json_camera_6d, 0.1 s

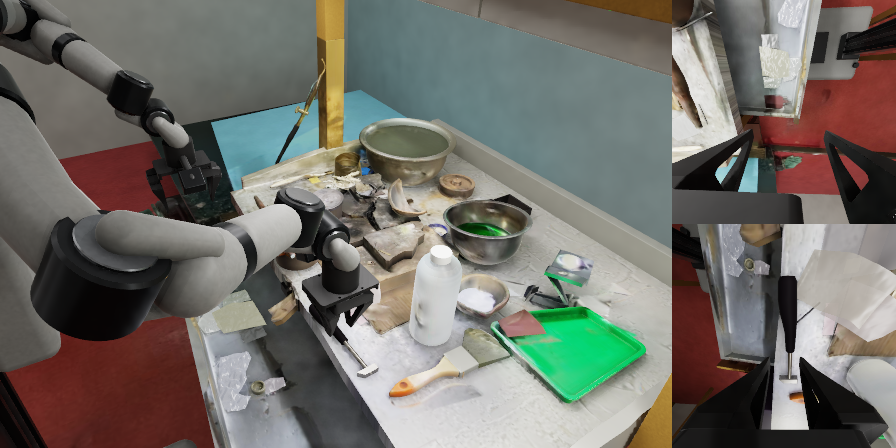R 5 161 804, -2 83 56, 84 -29 45, 36. L -301 -48 1033, 1 83 56, -89 26 -37, 89. Camera 839, 0 -82 -57
{"right": {"position": [0.005, 0.161, 0.804], "rotation": [-0.536, -0.484, 0.692, 0.844, -0.290, 0.451], "gripper": 0.036}, "left": {"position": [-0.301, -0.048, 1.033], "rotation": [0.458, 0.497, -0.737, -0.889, 0.265, -0.374], "gripper": 0.089}}

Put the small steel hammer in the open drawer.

{"right": {"position": [0.008, 0.170, 0.816], "rotation": [-0.543, -0.484, 0.686, 0.840, -0.307, 0.448], "gripper": 0.036}, "left": {"position": [-0.301, -0.048, 1.033], "rotation": [0.458, 0.497, -0.737, -0.889, 0.265, -0.374], "gripper": 0.090}}
